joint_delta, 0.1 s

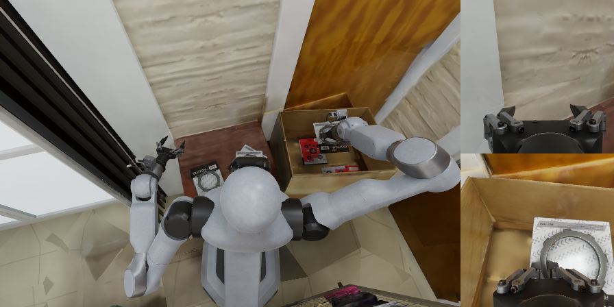R joints -77 -49 16 114 130 -22 -4, 462 -391 111, 44 3 -90, 16 -99 4, 13. L joints 100 -62 -72 -135 -42 35 21, 415 324 155, 92 -27 -29, -27 -96 3, 90. Camera -176 34 1165, 45 2 -89, 2 -100 -2

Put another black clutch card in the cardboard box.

R465528483466460518482487
